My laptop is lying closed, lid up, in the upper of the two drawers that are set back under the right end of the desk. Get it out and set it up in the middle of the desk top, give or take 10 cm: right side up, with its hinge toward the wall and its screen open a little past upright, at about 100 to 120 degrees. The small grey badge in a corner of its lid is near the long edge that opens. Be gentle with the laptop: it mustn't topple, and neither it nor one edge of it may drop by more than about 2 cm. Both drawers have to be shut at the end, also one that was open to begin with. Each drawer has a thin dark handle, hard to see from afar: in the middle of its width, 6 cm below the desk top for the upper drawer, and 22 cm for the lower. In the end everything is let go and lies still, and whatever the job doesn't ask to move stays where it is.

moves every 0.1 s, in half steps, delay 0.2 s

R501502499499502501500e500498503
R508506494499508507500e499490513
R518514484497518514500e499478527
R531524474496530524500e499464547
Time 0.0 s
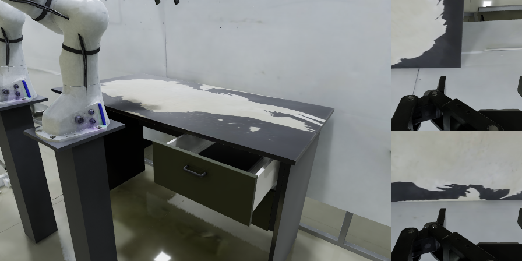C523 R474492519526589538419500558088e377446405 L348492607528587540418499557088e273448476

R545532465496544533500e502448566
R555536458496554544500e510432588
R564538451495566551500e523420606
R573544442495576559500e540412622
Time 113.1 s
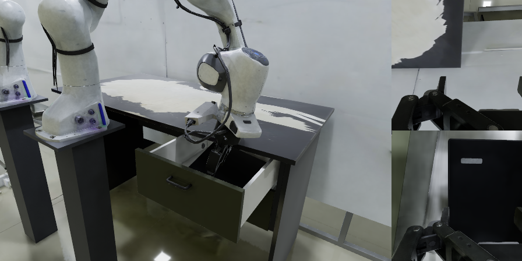C523 R516605412478597512541498591081e474449451 L348492607528587540418499557088e273448476

hold
R501492504
R500492506
R499492504
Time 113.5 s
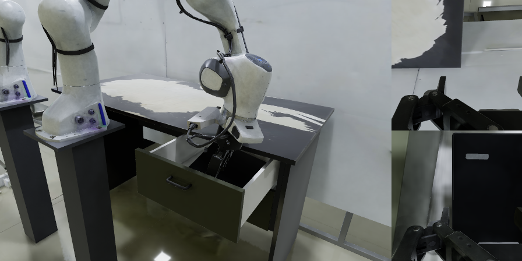C523 R517607410477597510541501591081e476452451 L348492607528587540418499557088e273448476

R497492506
R497492506
R497492506
R497492506
R497492506
R496494504
R494496503
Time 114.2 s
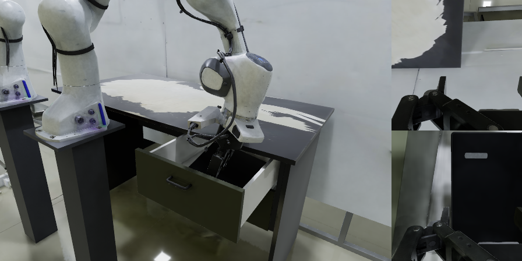C523 R517607411477597510542501591081e476452451 L348492607528587540418499557088e273448476

R494500503
R496500501
hold
hold
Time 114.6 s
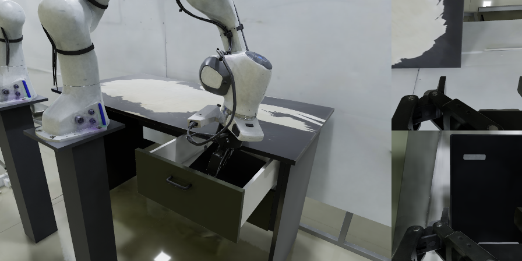C523 R517606411477597511542500591081e475451451 L348492607528587540418499557088e273448476

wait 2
L503500500501502501500e500496503
L510498504501506504500e504488510
L524498510503514511500e509474523
L543496516506526520500e518456539
L565496525506536528500e529434562
L590498531508546535500e544414584
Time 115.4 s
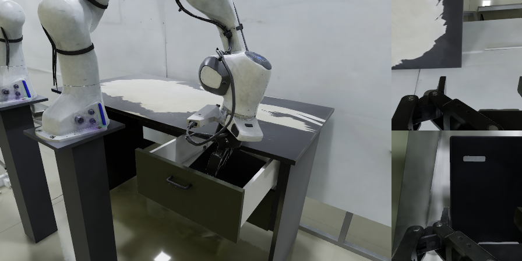C523 R516606411477597511542500591081e475451450 L349491607527587541420497560088e274447477

L615504537509556542500e559398605
L642512538509566548500e575392623
L667524532509574551500e592390637
L694538519508584552500e610396648
